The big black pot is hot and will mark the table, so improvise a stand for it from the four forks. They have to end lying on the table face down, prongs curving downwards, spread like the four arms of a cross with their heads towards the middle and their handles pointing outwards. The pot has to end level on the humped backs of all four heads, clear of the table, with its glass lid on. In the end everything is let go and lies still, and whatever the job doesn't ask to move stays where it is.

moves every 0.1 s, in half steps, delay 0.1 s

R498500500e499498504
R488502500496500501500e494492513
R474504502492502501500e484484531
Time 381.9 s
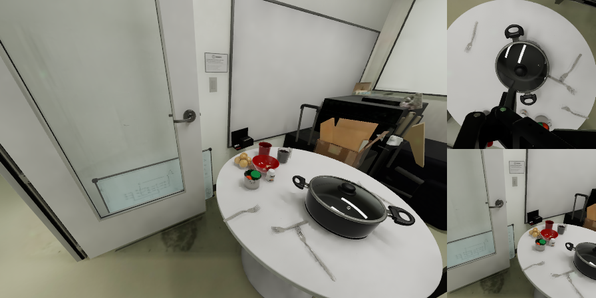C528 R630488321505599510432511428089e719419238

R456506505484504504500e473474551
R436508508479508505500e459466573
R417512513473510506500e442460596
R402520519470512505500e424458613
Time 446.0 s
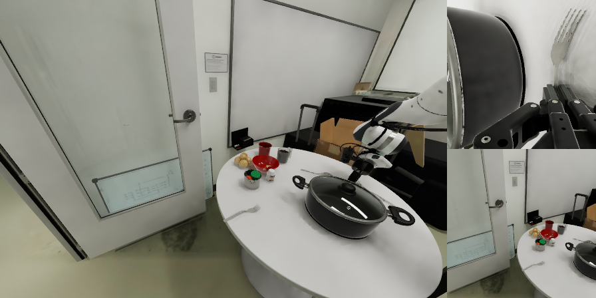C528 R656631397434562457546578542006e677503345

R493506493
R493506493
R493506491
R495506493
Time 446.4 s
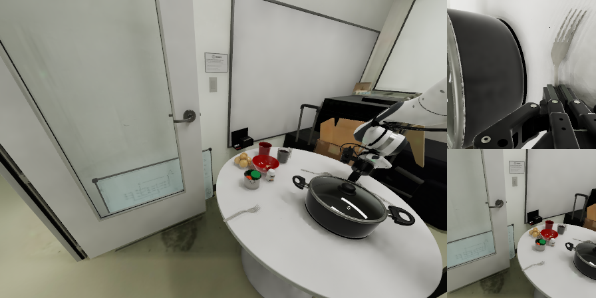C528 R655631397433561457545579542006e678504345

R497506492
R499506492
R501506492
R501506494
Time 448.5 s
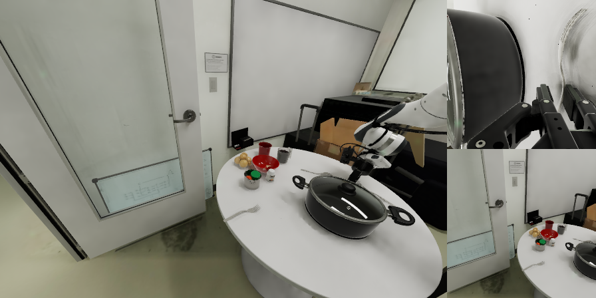C528 R659632399434559454545580539017e683508345

R521482531513500490500
R506474527517502489500
R504470524518500485500
R500466516520500483515
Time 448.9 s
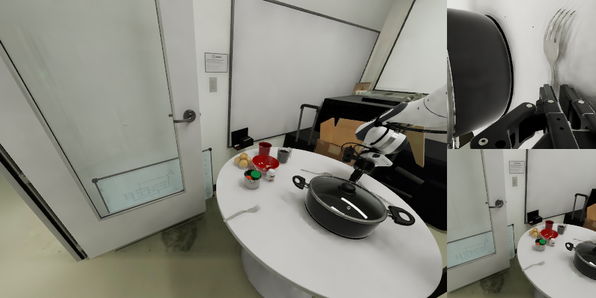C528 R662632402437564457549576542013e683506346

R504462512522500483515
R505460507524500482512
R511462504525500480500
R510458498527500480514
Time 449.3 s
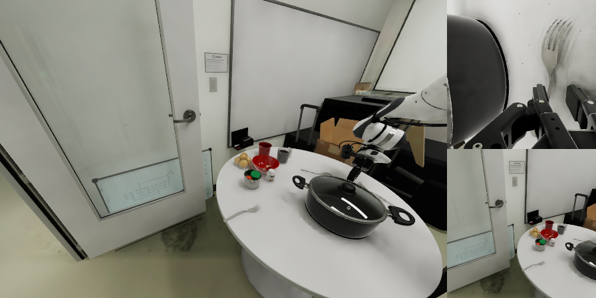C528 R661631403442572461554570547028e678500345

R508452499527500480514
R506446497531500477511
R505442495535500474500
R495424495528502482500
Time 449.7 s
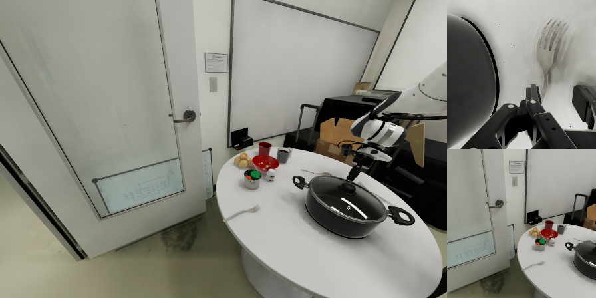C528 R662631404453583469562556555042e669491343

R487406496519502489500
R482408501520506485528
R481418509523512478528
R477430508526514470525
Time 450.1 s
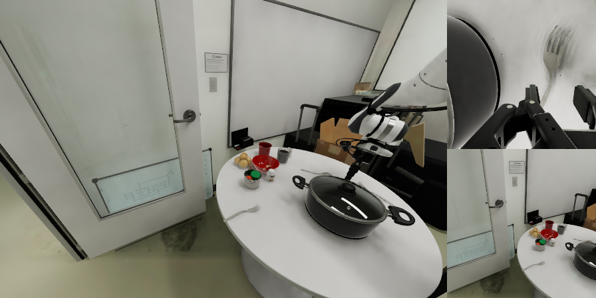C528 R660624406464591478568541561053e657482337

R470440505525516464516
R477448497518512475507
R483452497516512475500
R494454501515512477500
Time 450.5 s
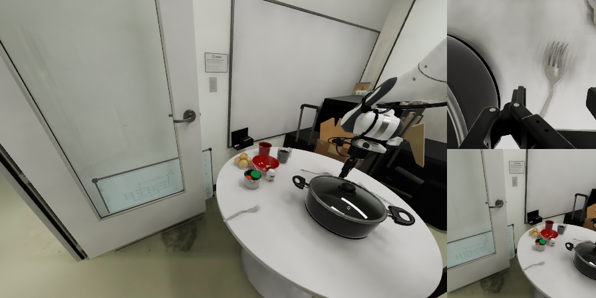C528 R655621407480597488576523561069e647478329

R499454506515514479500
R503456504510510484500
R502460502510508484500
R503462504509508482500
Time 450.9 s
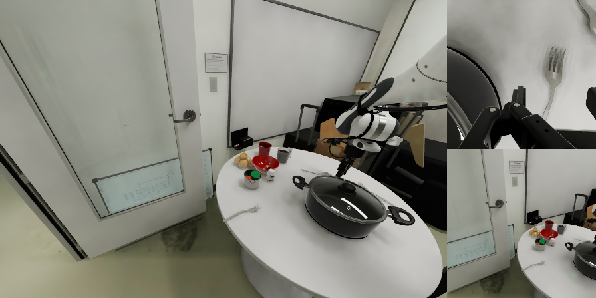C528 R653619408489599494580513559069e641478324

R501464506511508480500
R499466506513508478500
R503468504510506484500
R508472501509506491500
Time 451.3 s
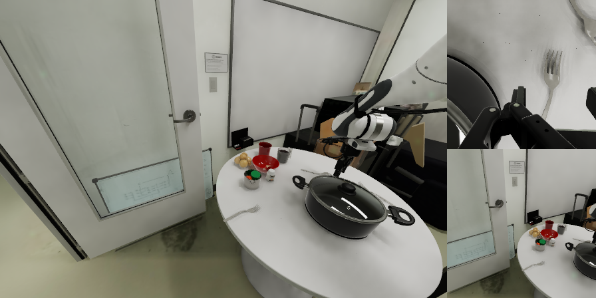C528 R651618409498600498582503557069e638478321

R514472500505504495500
R519472503504504497500
R517470503
R512470502
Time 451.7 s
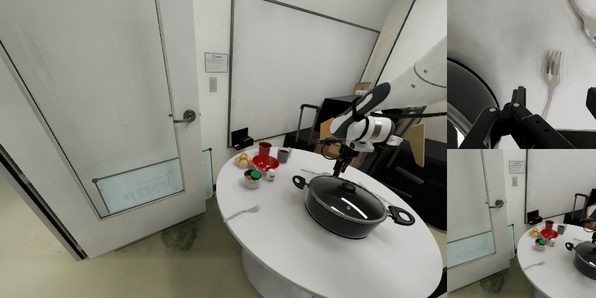C528 R651618409501600499582500557069e636479319

R506472499
R497478494
R493484493
R493488493
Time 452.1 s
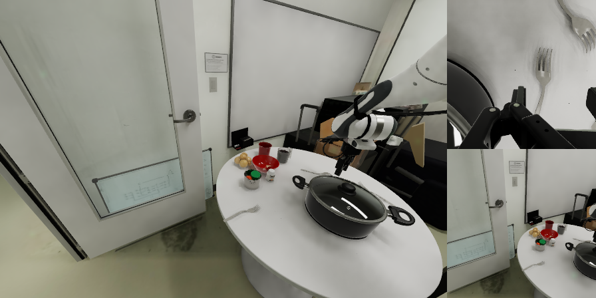C528 R653615410501600500583499556069e636478318

R497494496
hold
hold
R500504502
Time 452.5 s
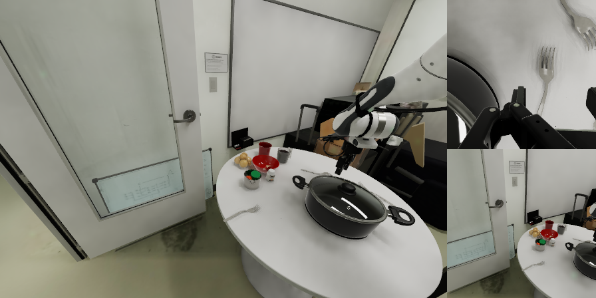C528 R652614409501600500583499555069e636476318

R498504502
R498504502
R498504502
R498504502
R498504502
R498504502
R498504502
R498532502500502502480
R498560502500506502480
R499582504500504500483
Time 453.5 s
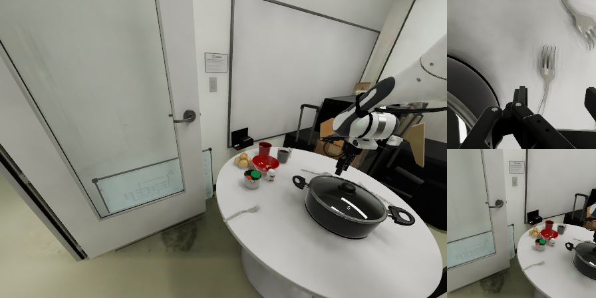C528 R652616408500600499584500555056e636478318

R501598508502504500493
R502592512
R502584512
R500564514
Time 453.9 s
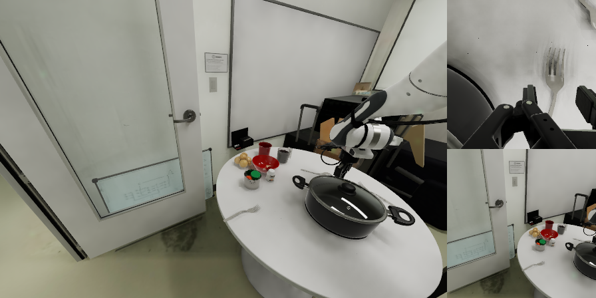C528 R652628407500600499584500554049e637484321

R498546514
R496530515
R496520513
R498514510
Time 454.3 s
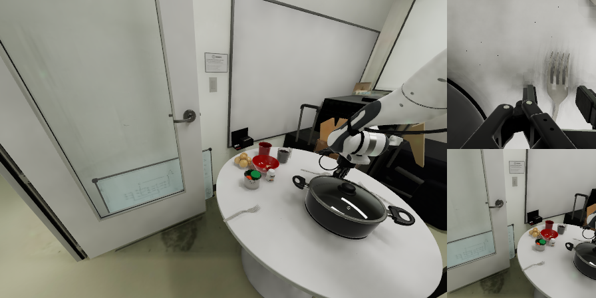C528 R652632408500600500584500554049e637489322

R497512509
R499512508502504500460
R501512506500502500460
R503508504500502498460
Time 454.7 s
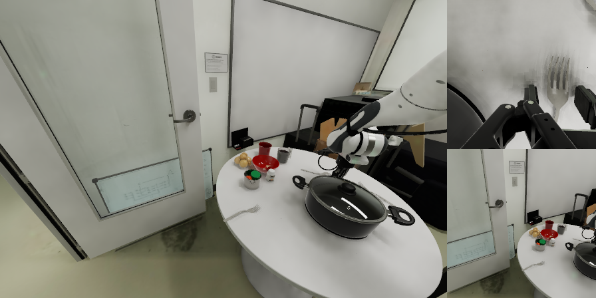C528 R652633409500600500584500554041e638490322

R503504504500500498463
R500500502500500500472
R502500500500500500475
R504488499500500498475
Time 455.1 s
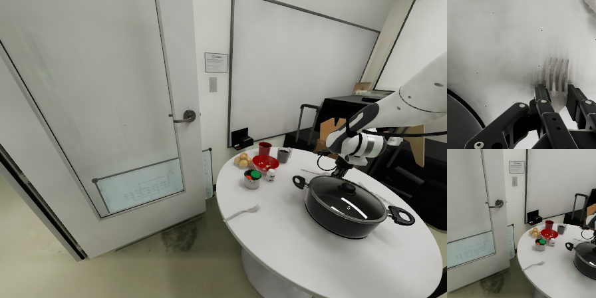C528 R652634409500600500585500553024e638491323

R504476499500500498475
R506452499500494498490
R506428499500488498490
R522418501498474500490
R538414500496460501490
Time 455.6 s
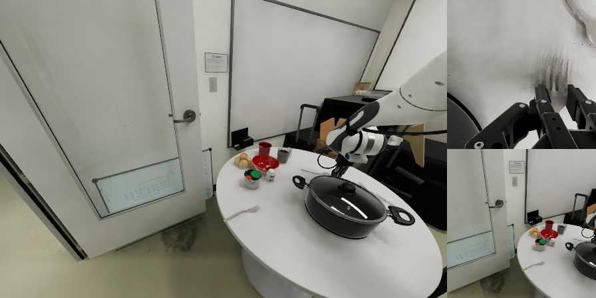C528 R653629413501600503583497556024e638489323

R559428501492450501490
R574444505490448502490
R580460506490446503490
R580470510490444503490
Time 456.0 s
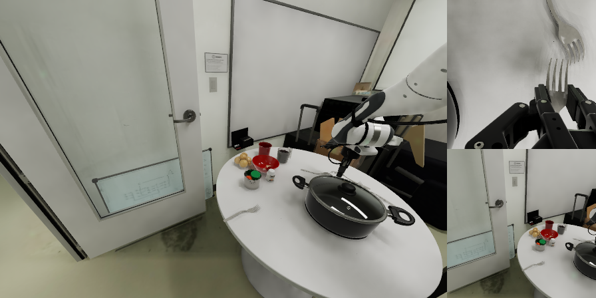C528 R663623417502600504568496573024e641485325

R576478510490444503490
R571484515490444503490
R564494519492444503490
R553504518493446505490
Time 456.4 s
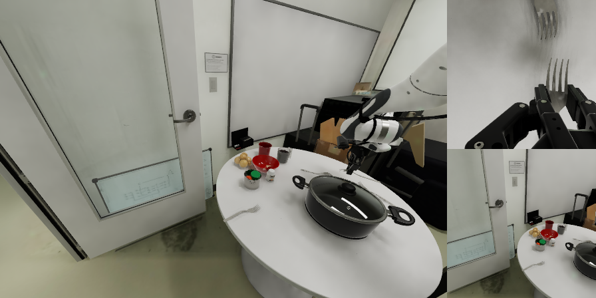C528 R677621422503600503547496588024e648485331

R536506511493458505490
R523520505492464503490
R512528500494470503490
R506534497494474501490
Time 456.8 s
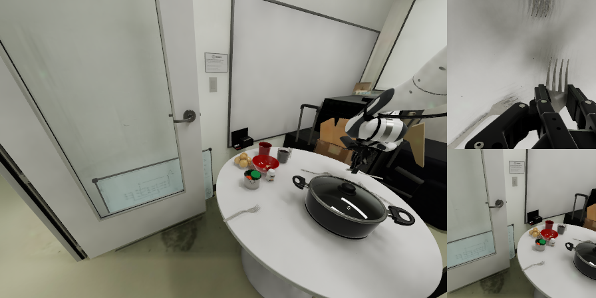C528 R683624425500600503532497595024e653486335

R504532497494476501490
R504524499496482501490
R502518500496486501490
R500516500496488501490
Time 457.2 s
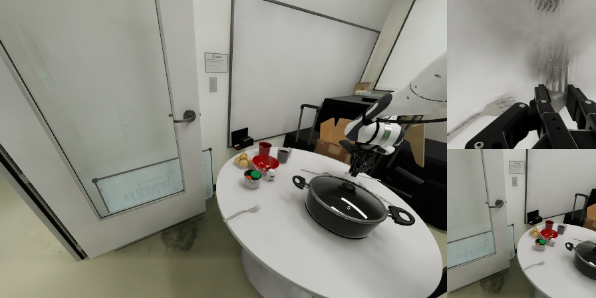C528 R685628425500600501526499597024e655490336

R498514498498490500490
R498516498498490500490
R497516496498492500490
R500512498498492500490
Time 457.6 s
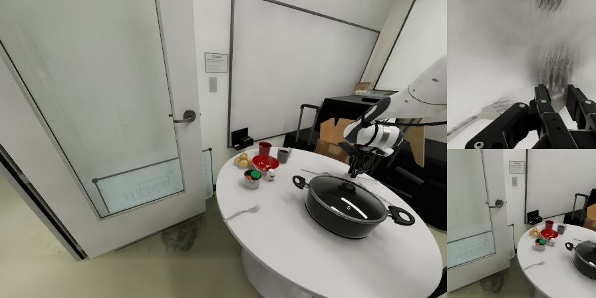C528 R684631425500600501525499597024e656492337

R500506498498492500490
R500502500498492500490
R498498500498494500490
R498496498498494500490
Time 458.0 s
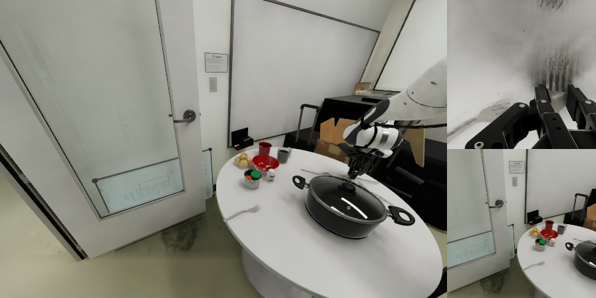C528 R684632425500600501525499597024e656493337

R497496496498494500490
R499496496498494500490
R499496496
R500496498
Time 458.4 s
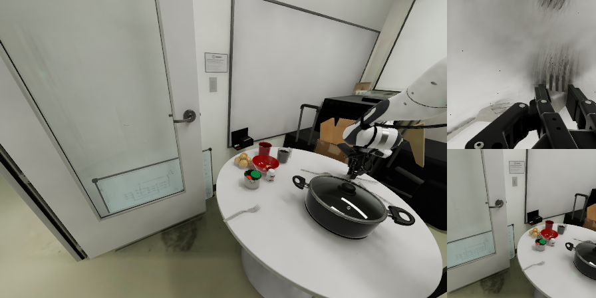C528 R685633425501600500522500597024e656493337

R498494498
R498494498
R496494499
R498494498
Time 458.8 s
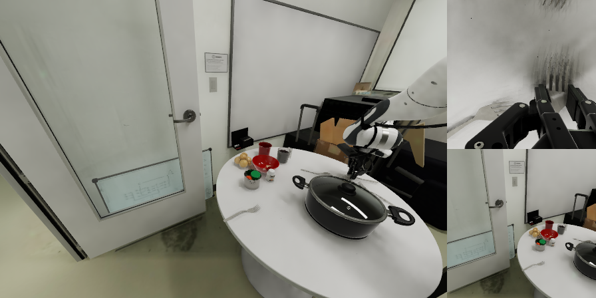C528 R684632425500600500522500598024e657493337

R499496496
R501498496
R501500494
R501500494
R501500496
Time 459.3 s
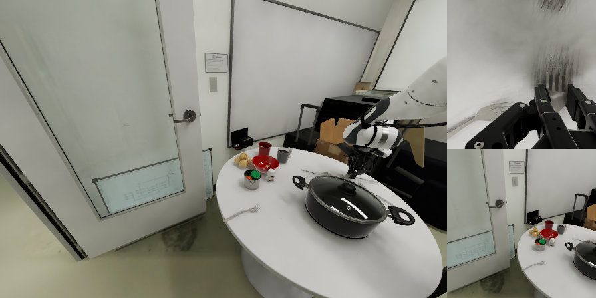C528 R684632425500600500522500598024e657493337

R501504496
R500510498
R500510500500500500517
R500510502500500500517
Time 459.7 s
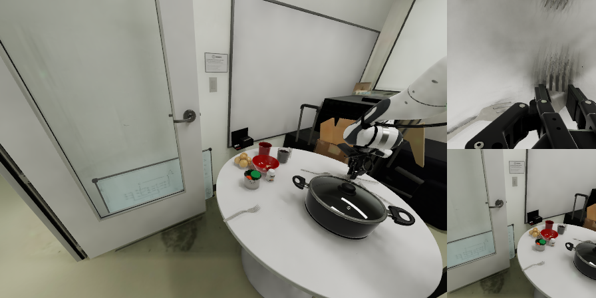C528 R684632424500600500522500598024e657493337

R503506504502500500517
R503502504502500500511
R503484504
R503466504
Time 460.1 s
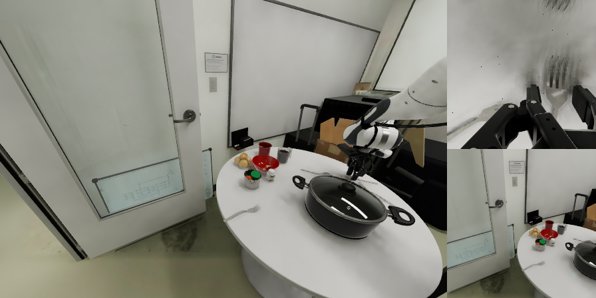C528 R684633424500600500522501598041e657492337

R502444500502504498500
R501428494503506495500
R501432480506520489528
R498444464509532482528
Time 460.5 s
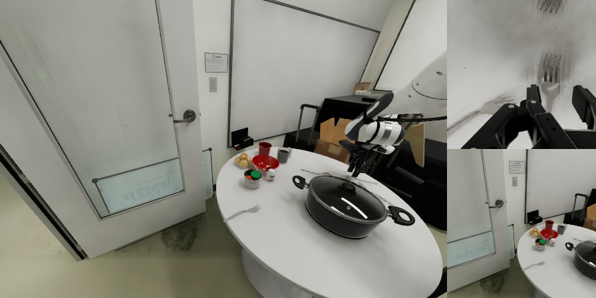C528 R684625424499600501524499597044e654487336

R499460452512544476525
R498472446516550473516
R500478445516552471507
R502478449518554471500
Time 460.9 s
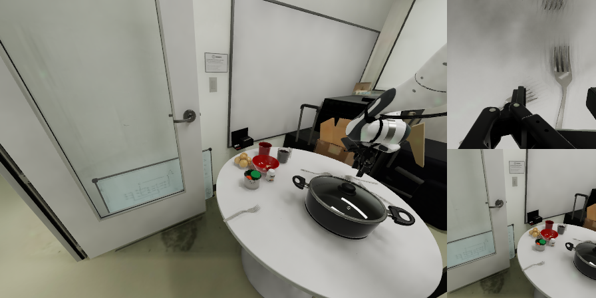C528 R682621416510599504543492590069e646482329

R507478456516554469500
R511478464516554469500
R514480470515552465500
R514484470513552466500
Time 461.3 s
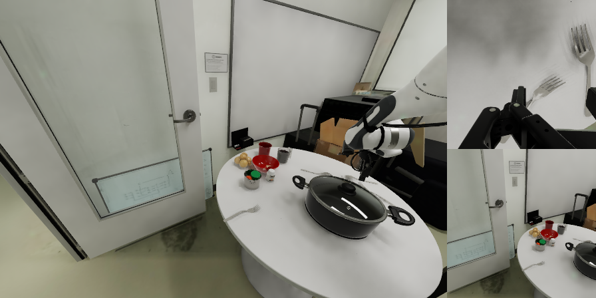C528 R681619407523597504562482576069e635483318

R511484468509552464500
R510484470509550464500
R508484489508536472500
R507484495508534474500
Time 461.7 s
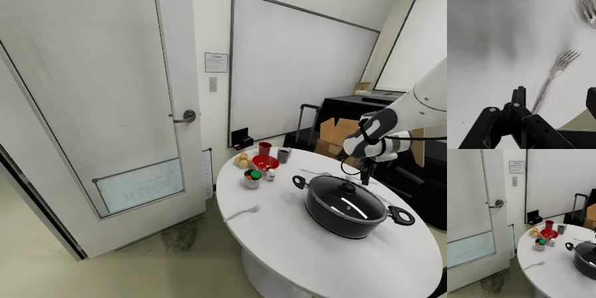C528 R681618398537593498575472560069e628488310

R508484497507532477500
R506482499507532477500
R500484510507524481500
R496486513507520483500
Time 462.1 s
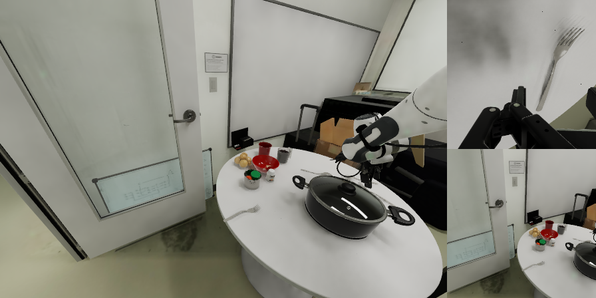C528 R682618393544590492580466550069e626491306

R494486513505518483500
R494486513505520483500
R492486513505520483500
R492486513505520483500
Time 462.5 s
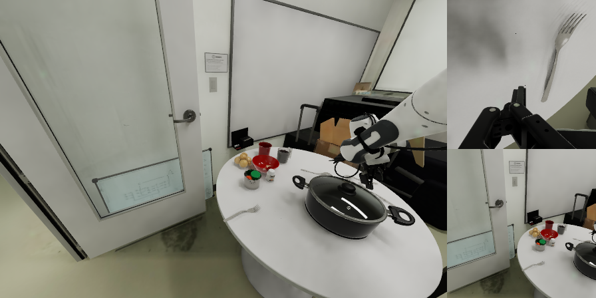C528 R682617390547587487582462543069e625492304

R493488517506516485500
R493488523506510487500
R494488527506506489500
R494488527507504491500
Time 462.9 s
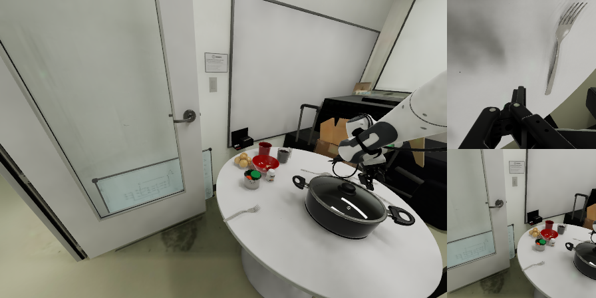C528 R682617389549586483583460539069e625494304

R492488530507504491500
R492488530507504491500
R492492526507502493500
R495496517505500495500
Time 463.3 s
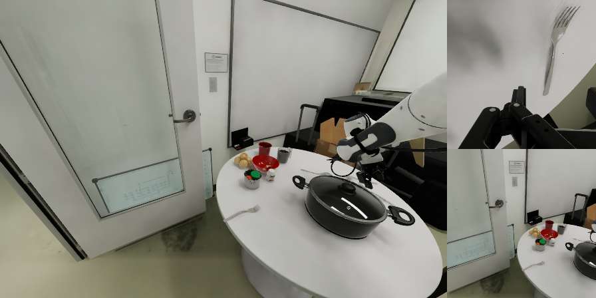C528 R681616391551585484583457537069e624495304

R499500506
hold
hold
hold
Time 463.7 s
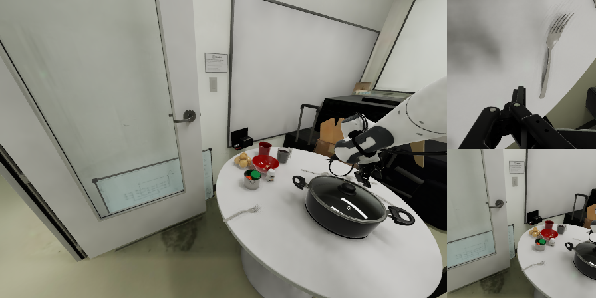C528 R681616392553584486581455537069e624498303

hold
hold
R496502499
R495502497
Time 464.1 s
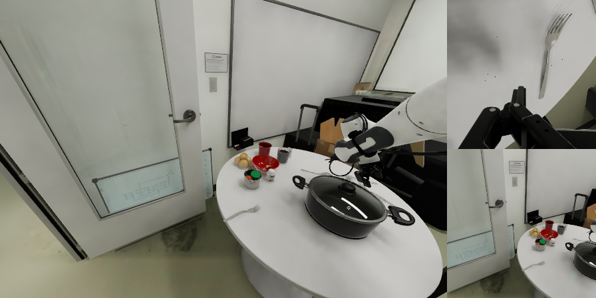C528 R681616393553584486581455536069e624498303

R497500496
hold
hold
R515522492498504502460
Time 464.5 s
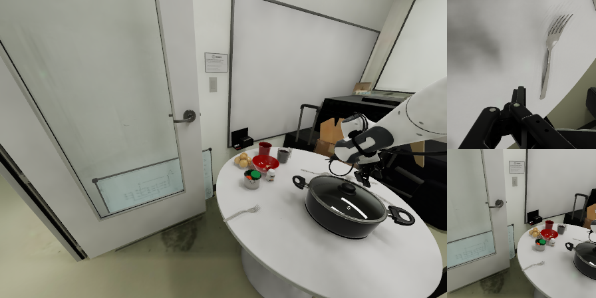C528 R681616393552584486582455536069e624498303

R530542487498506502460
R540560486498506500460
R543566489500502500466
R538564496502498500476
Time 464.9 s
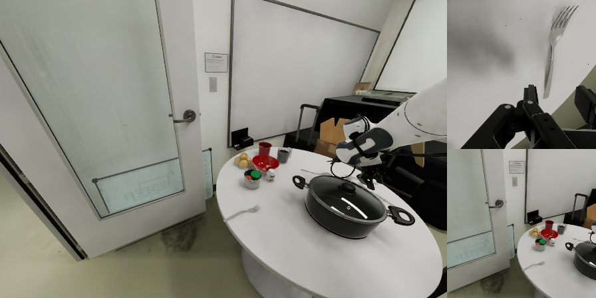C528 R684620390551584482584457533042e625499304

R525554506504496499485
R520546509504494499495
R518538513504492499500
R518536513504492499500
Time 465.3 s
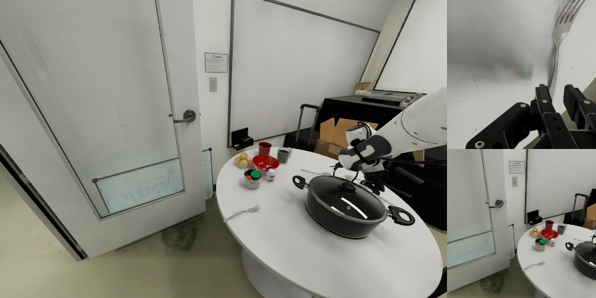C528 R688626388551584481584456532022e627503306

R518532513504494499500
R519532515504494499500
R519530517502494500500
R517526518502492500500
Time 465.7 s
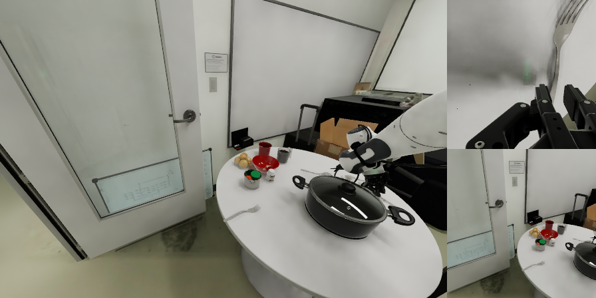C528 R690628387551584481584456532022e627505307

R515526516504492499494
R515524516504492499494
R512522514504494501494e510508513
R510520513502494502500e508506513
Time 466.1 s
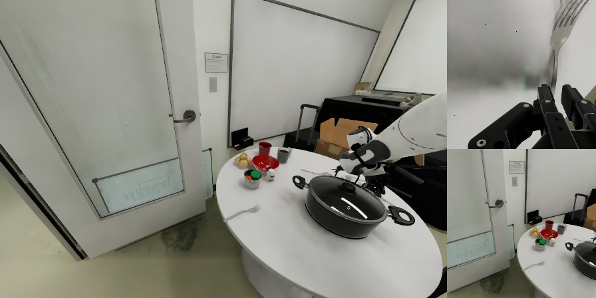C528 R692630388551584481584456532016e628505308

R508518513502494502500
R506516513502494502500
R504514514502492500500
R504514514502492500500
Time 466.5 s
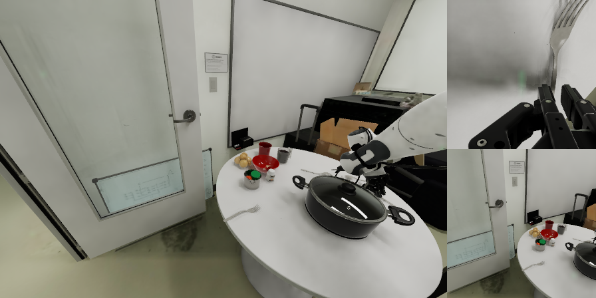C528 R692630388551584481584456532016e628506308

R503512510502494500500
R505508507
R505504503
R504500501
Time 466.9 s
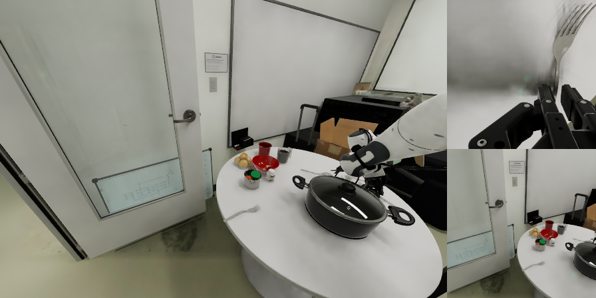C528 R692632389551585484584457533016e629506309

hold
hold
hold
hold
